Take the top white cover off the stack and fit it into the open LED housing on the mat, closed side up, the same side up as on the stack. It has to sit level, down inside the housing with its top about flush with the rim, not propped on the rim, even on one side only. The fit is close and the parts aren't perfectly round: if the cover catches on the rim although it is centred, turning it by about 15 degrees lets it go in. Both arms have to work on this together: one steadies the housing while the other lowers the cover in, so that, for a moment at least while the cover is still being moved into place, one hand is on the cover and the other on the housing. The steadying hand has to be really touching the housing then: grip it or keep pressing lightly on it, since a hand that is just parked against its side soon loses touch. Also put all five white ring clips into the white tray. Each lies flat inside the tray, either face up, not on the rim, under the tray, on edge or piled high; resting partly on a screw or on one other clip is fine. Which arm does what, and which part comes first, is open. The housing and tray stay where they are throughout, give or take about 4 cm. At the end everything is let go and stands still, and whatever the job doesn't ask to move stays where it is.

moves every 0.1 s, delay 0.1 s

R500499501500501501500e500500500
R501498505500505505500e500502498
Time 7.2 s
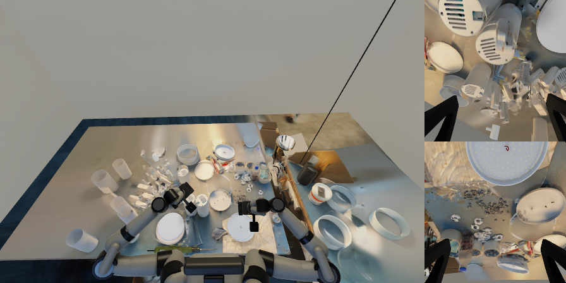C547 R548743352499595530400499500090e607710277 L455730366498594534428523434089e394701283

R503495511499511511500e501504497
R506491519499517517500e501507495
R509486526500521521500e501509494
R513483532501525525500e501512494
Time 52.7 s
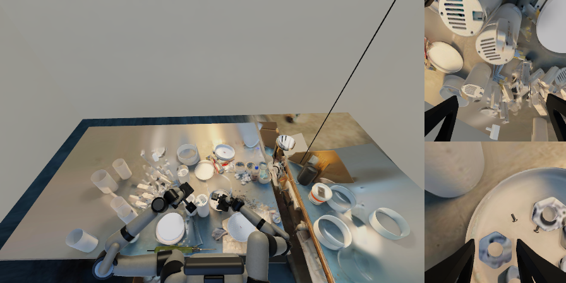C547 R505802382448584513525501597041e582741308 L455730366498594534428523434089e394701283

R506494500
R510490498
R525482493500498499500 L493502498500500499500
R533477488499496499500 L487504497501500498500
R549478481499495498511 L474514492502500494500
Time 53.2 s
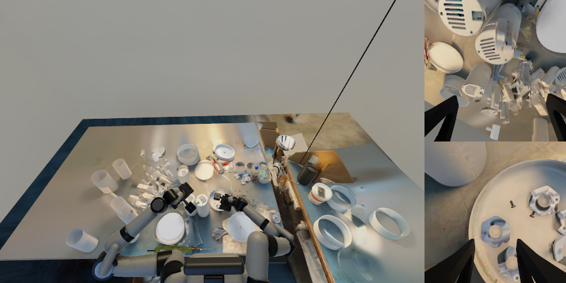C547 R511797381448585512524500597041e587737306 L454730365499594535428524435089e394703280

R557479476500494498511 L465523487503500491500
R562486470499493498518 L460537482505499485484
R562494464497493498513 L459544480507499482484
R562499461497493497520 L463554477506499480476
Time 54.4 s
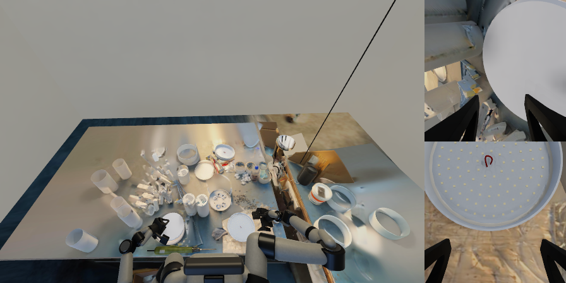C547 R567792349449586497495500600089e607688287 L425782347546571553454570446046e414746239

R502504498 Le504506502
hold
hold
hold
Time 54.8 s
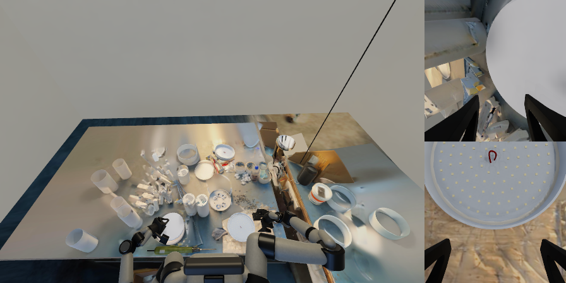C547 R567793348450586497495501600089e607688287 L425782347546570554455572447046e415747240

hold
hold
hold
hold
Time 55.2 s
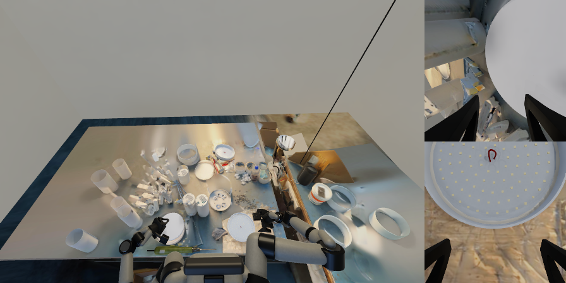C547 R567793348450586497495500600089e607688287 L425782347546570554454571447046e416747240

L502502501
L503505502
L504505503
L504504503e514518507
L505502505e518521508
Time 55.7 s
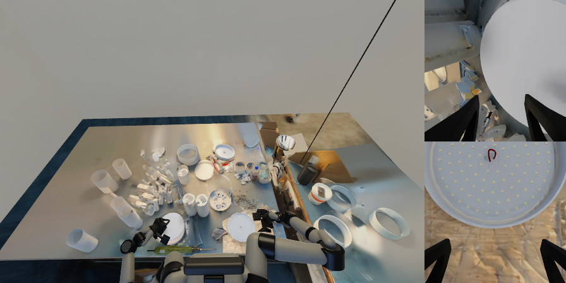C547 R567793348450586497495500600089e607688287 L426785347546571553453570446046e417749241

L504503505
L503503504
L504504503
L505504503e513513507
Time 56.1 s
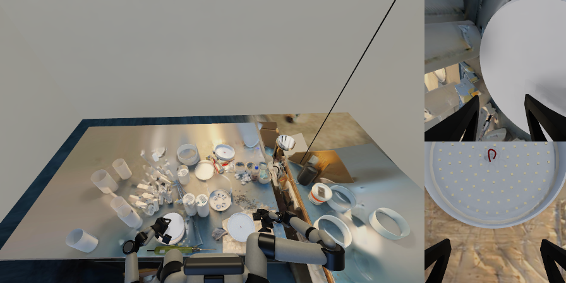C547 R567793348450586497495500600089e607688287 L427788348546572553453570446046e422754243

L506502504e516515508
L503502504
L500504502
L500506501
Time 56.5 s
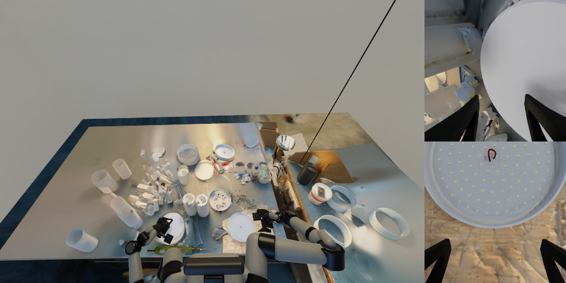C547 R567793348450586497495500600089e607688287 L429789350546571554454571447046e425758244

L500504500e509508505
L500503501e511509506
L500504501
L499505501
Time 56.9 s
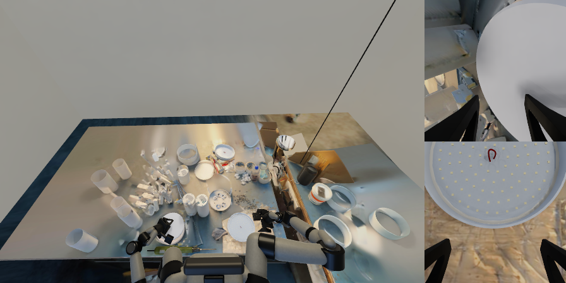C547 R567793348450586497495500600089e607688287 L429791350546571554453571447046e428760246

L499506500
L500500500
L500500500500500500500
hold
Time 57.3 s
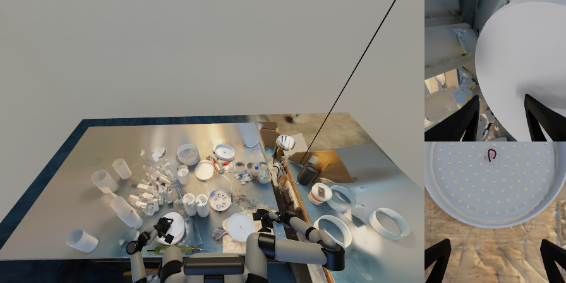C547 R567794348450586497495500600089e607688287 L429791350546570554453571448046e429761247

hold
L500503500
L500505500499499499500
L497505497
L495504495
L488504491e504502499
L484505487e503501498
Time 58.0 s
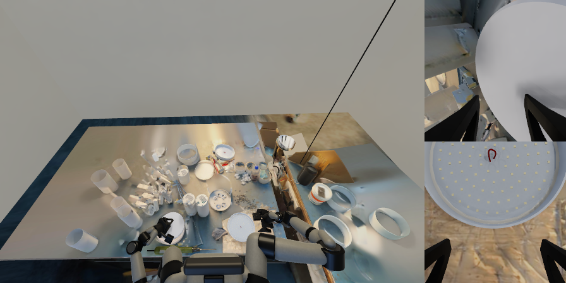C547 R567794348450586497495500600089e607688287 L429791349547569554453572448045e429761246

L481505486
L481505486
L482505485
L482505485
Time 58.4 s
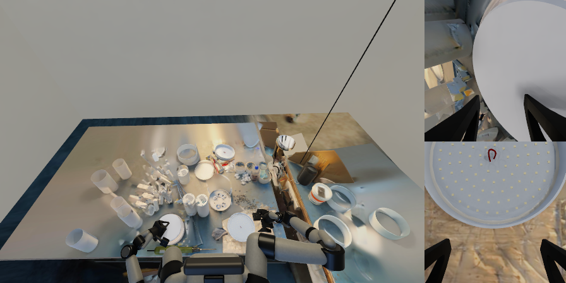C547 R567794348450586497495500600089e607688287 L422791345547569555454572448044e428760246

L486505487
L489505490
L494500493
L496495495
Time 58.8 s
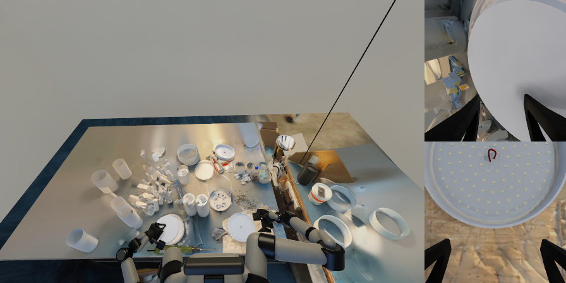C547 R567794348450586497495500600089e607688287 L418792342546570554454571447044e427758244

L495490494
L492487494
L486490488
L482494483
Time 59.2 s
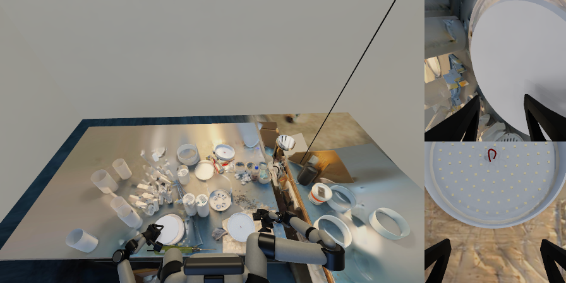C547 R567794348450586497495500600089e607688287 L416788339546570554454571447045e425756242

L483497484
L489499488
L495499495e501501501
L498498499e502502502
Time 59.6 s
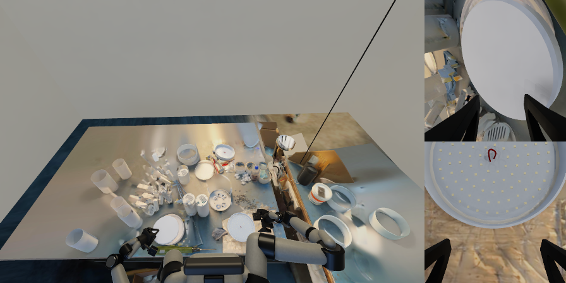C547 R567794348450586497495500600089e607688287 L410787334546571553453570446045e423754240

L500498501
L500498501
hold
hold
hold
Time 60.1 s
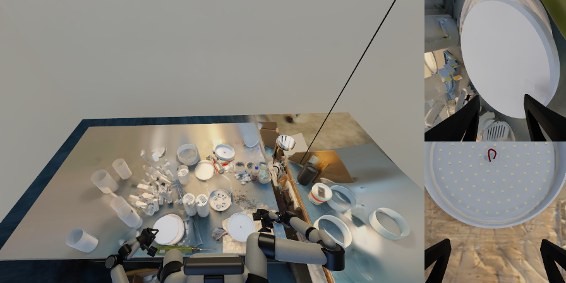C547 R567794348450586497495500600089e607688287 L410787334546571553453570446045e423754241

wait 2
L493500496504500496500
L486500492508499493500
L479506489511497490500
L478511488513498489500
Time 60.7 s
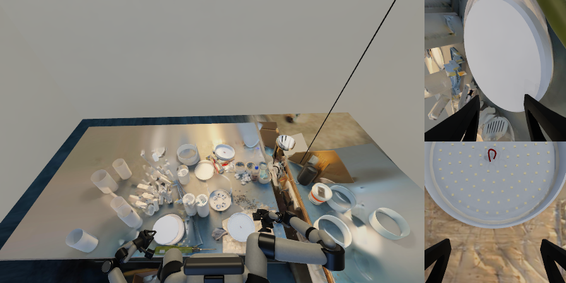C547 R567794348450586497495500600089e607688287 L406787331550564559458577452045e424755242

L486519493509499492500
L493524495506500495500
L497523499503500497500
L504516505503500497500e495496496
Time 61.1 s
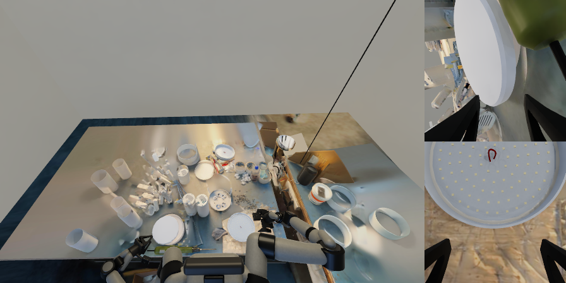C547 R567794348450586497495500600089e607688287 L402797328554553565466585459045e424757245

L506506510e491491491
L507503507
L508500510
L510500513
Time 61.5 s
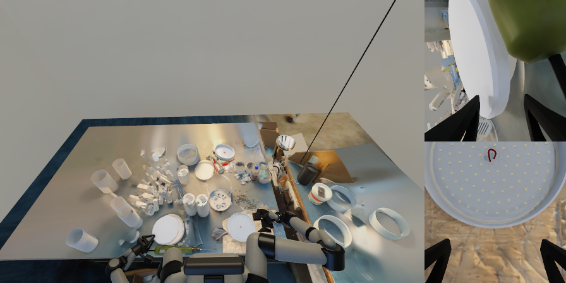C547 R567794348450586497495500600089e607688287 L404799331555551566468586460045e423756244

L507499511e494494496
L504499508e492492494
L501501500499500501487
L499501498500500501487
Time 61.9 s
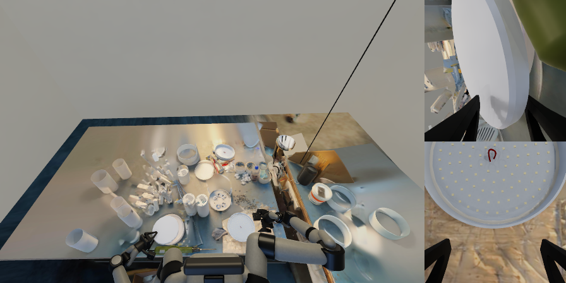C547 R567794348450586497495500600089e607688287 L406798335555551566468586461042e422755244

L498503496500500501479
L497501497500500500487
L498499497500500500479
L498497498500500500480
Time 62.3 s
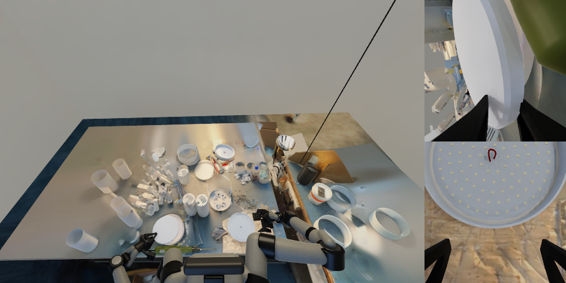C547 R567794348450586497495500600089e607688287 L406798334555550567468587462027e422755243

L498486497499500500474
L499476497498500501475
L498466497498500502476
L501460497499501501478
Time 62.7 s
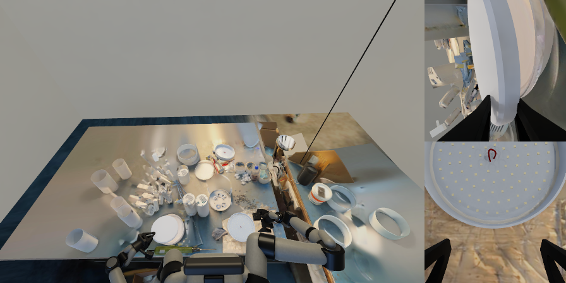C547 R567794348450586497495500600089e607688287 L406787334555549567469587462019e420751240

L499465497498501502481
L501473498498501501484
L502487499498500500485e499496497
L501497500499500500485
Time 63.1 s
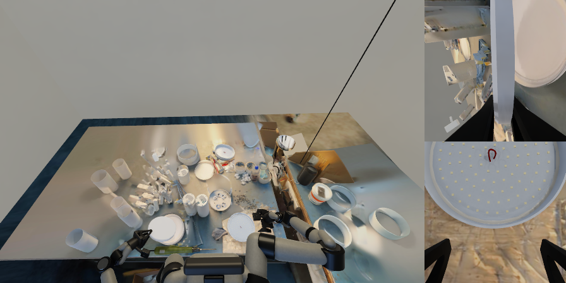C547 R567794348450586497495500600089e607688287 L405775333555551566467586460016e416745236

hold
hold
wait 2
L507499500501502500490
L513499499501504499490
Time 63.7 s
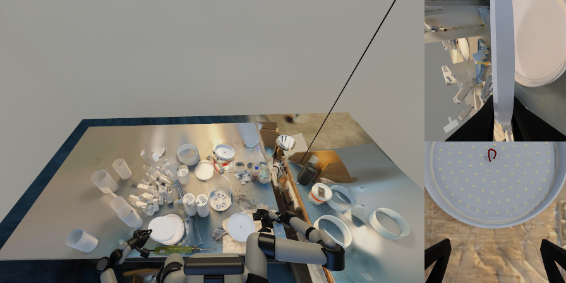C547 R567794348450586497495500600089e607688287 L406775333555552566467586460016e417745236

L526498498501508497490
L535498497501511497490e504507503
L550497497501516496490e504508505
L557495499501518495490
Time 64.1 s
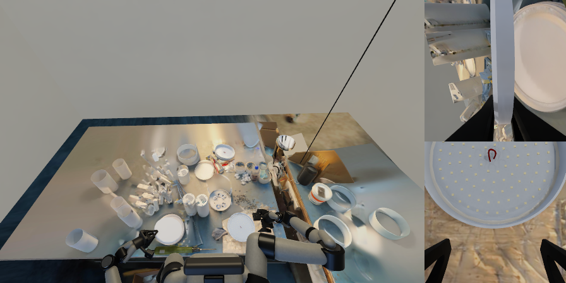C547 R567794348450586497495500600089e607688287 L420775332567548557465587466016e417747237

L565492502502521495490
L568493504502522495490
L570492508502522496490
L567491512502521497490
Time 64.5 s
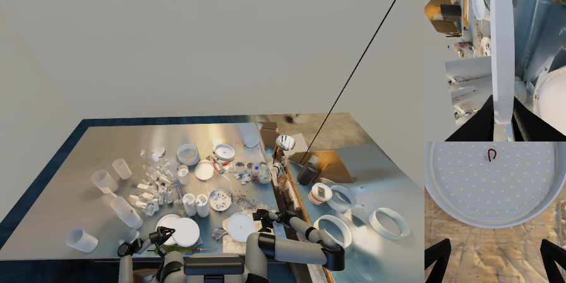C547 R567794348450586497495500600089e607689287 L448773333585540534465591479016e415749244

R499502500 L567492516503518499490
R499505499 L566494516504515500490
R497510499 L567496514506511499490
R495514499 L566499514507508500490
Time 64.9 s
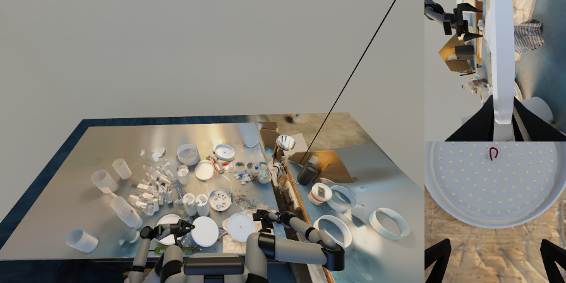C547 R567795347450586497495501600089e607690287 L477772338592537514464593491016e414753256

R494515499 L567502515507504500490
R494514500 L566504517508502500490
R493509502 L562503519507500500490
R492505502 L558503520507499499490
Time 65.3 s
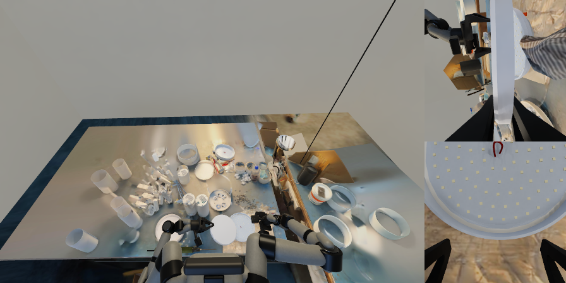C547 R565801346450586496495501600089e608695287 L505774342593536510464593502016e426763266

R493501502 L546504520505499500490e544520516
R493500502 L538503517503499499490
R494500501 L525501512503500500490
R495500501 L516501508
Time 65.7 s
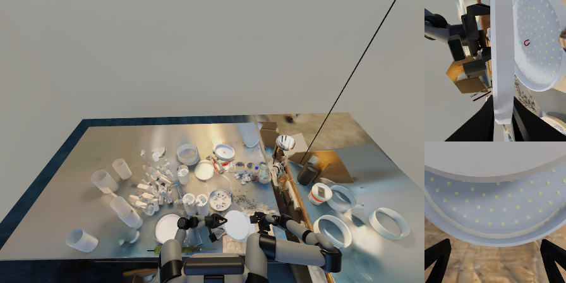C547 R564802347450587497496501600089e608696287 L520776348593536513463593506016e439769271

R497500501 L507500504
R497499501 L502502501
R497499501
R498499502
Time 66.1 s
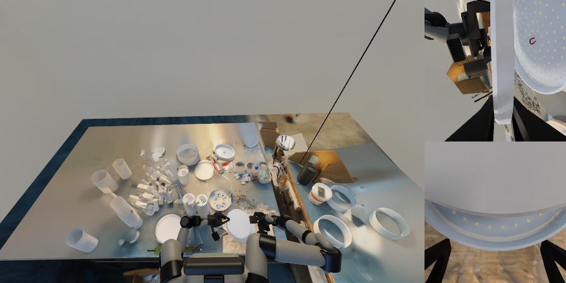C547 R563802347450587497495501600089e608697287 L522776349593535513463593507016e442770273

R499500501
hold
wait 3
R498500501 L503502501
R497500501 L505504501
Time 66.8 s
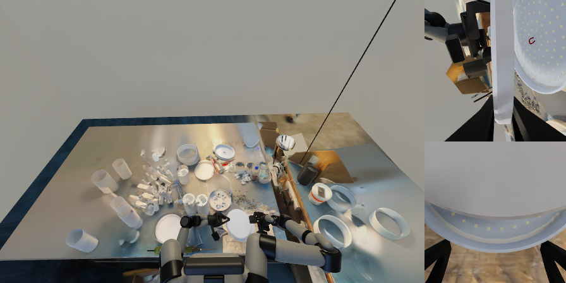C547 R563802347450587497496501600089e608697287 L523777350592536514463593507016e443770273

R496500501 L509506501
R497500501 L512508501501500499490
L510510500
L507510499e502500499
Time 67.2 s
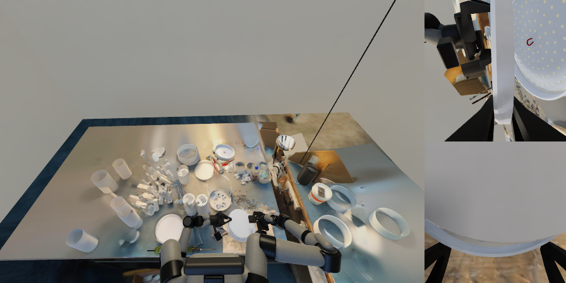C547 R562802348450587498496500600089e608697287 L527780350592536514463593508016e446771273

R498499499 L505509499e497499500
R498499499 L504508499
L503506502
L505504500
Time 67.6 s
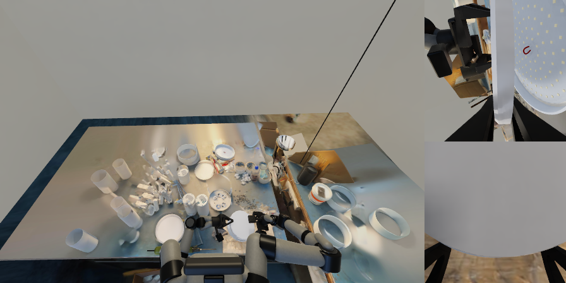C547 R562802348450587497496500600089e608698287 L528784349593535513464593508016e448771273

L505504500
L504504500
R498499499 L503504500499499499508e495499500
R497499499 L502504500e494498500
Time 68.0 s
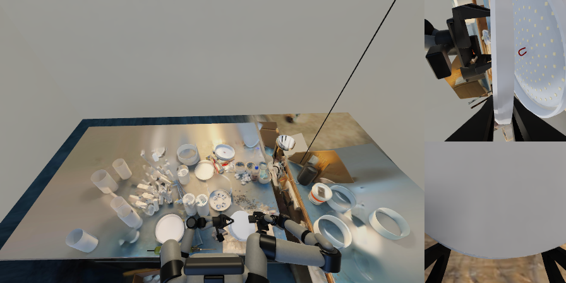C547 R563802348451587498496501600090e608698287 L530784350593534514464593508016e448771273

R496499499 L498508500492497505514
R495499499 L494514499484495512507
R497500500 L492516500488496515510
L492514502496498515505
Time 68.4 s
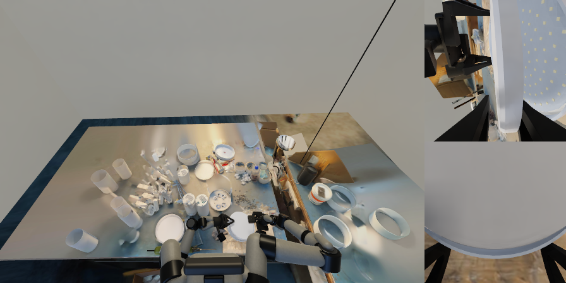C547 R561802347450587497495500600090e608698287 L529788350587547512454588493026e445771274

R500501500 L497508503498499516516
L500501503498500516513
R499500500 L500497503498500517519
L499498503498499520513
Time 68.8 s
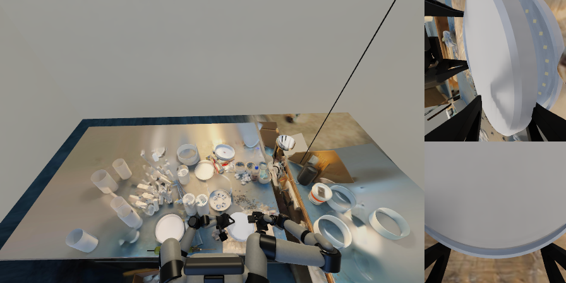C547 R561802347450587497495500600090e608698287 L529791350576564511437577490043e442769277

L500498502498500520518
R498500499 L501497503498500519512
L496497504499499513509
L494497503500499507500
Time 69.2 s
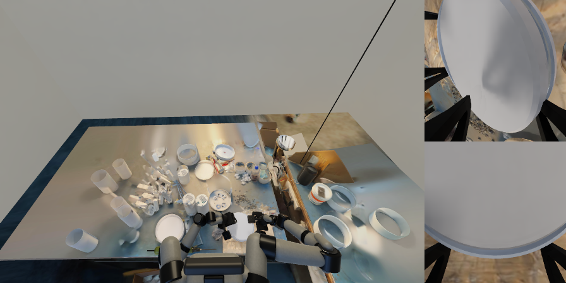C547 R561802347450587497495501600090e608698287 L529791350555583508417555489065e441767284

L489497501500499503500e482492507
L486496499e476490506
L489497500
L496499501
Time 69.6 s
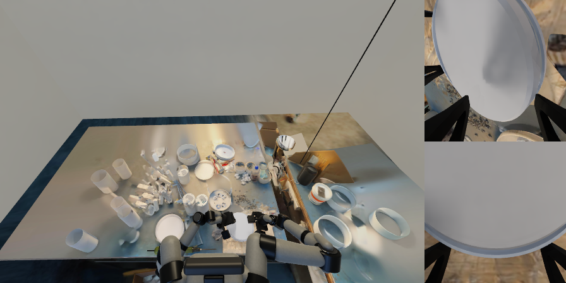C547 R561802347450587497495500600090e608698287 L526791349552585508416553488066e437765286

L499499501
hold
hold
hold
hold
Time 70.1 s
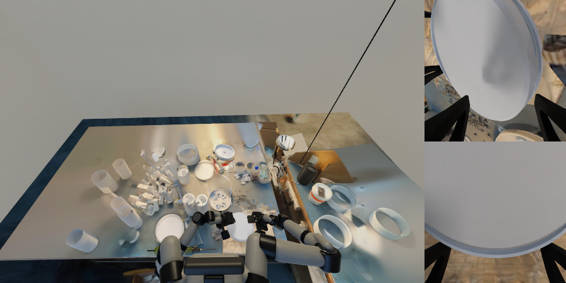C547 R561802347450587497495500600090e608698287 L525791349552585508416553488066e436765286

hold
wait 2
L497498502500501493493
L495497504501502487493
L491502504502504483486
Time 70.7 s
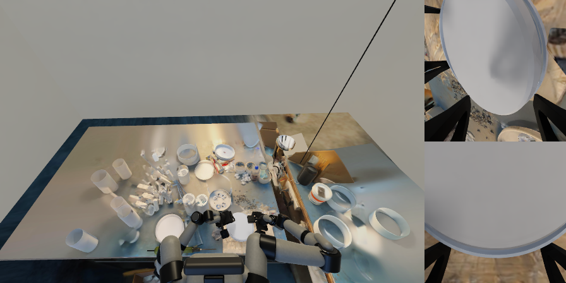C547 R561802347450587497495501600090e608698287 L524788352561579510422562489059e435765285

L492505500501505480490
L491509501501504483488
L494509499500504485493
L498506498500502492500
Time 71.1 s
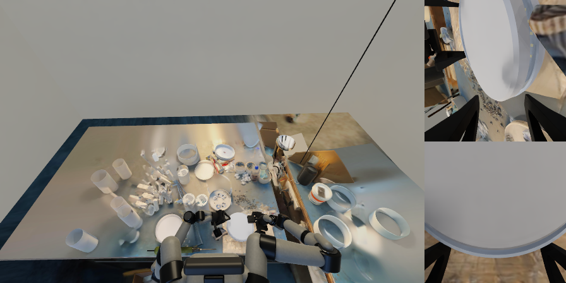C547 R561802347450587497495501600090e608698287 L521789353580559507441580495042e433765283

L499505499
L501501499
L501501499
L501501498
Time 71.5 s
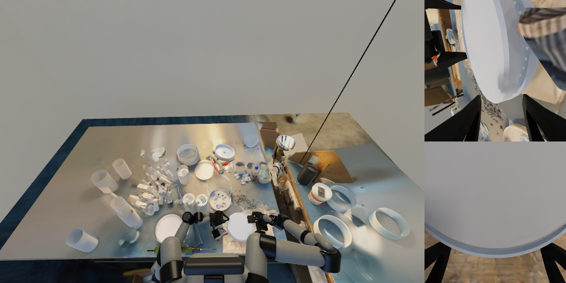C547 R561802347450587497495501600090e608698287 L520790353581558507442581494042e434766282

L501501498
L501501498
hold
hold
hold
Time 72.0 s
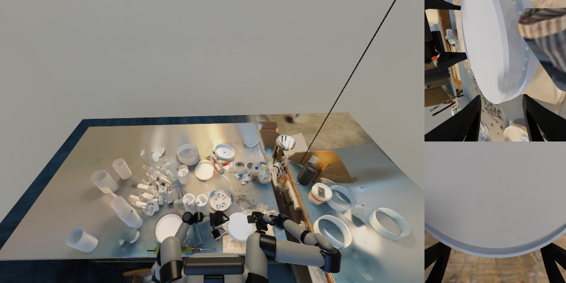C547 R561802347450587497495501600090e608698287 L520790353581558507442581495042e434766282

hold
L504501499500501499500
L507501499
L510501499500500498500
L510501501
L510501500499500496500
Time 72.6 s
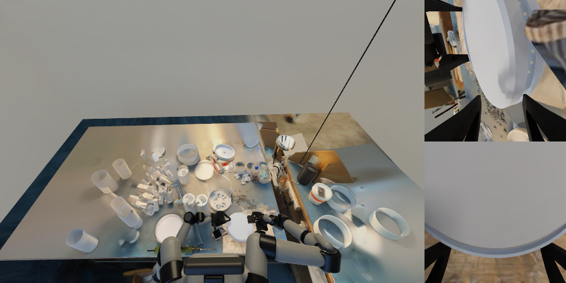C547 R561802347450587497495501600090e608698287 L523790353581558507443582496042e436767282

L509500501499500495500
L509497500499500493491
L509494499499500491491
R498499500 L507491499500500489486
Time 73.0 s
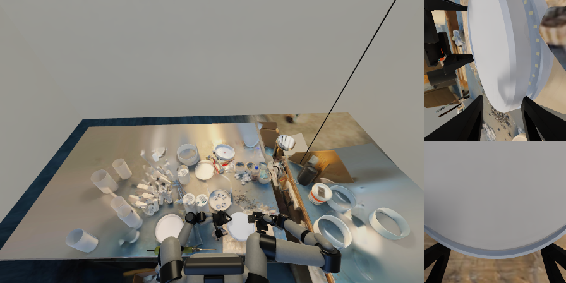C547 R562802347451587497496501600090e608698287 L526790353585553507447585496035e439768282

R498499501 L505490500500499488491
R498499501 L504490500500499488484
R498499501 L503491500500500489488
R498499501 L502493499500501493482
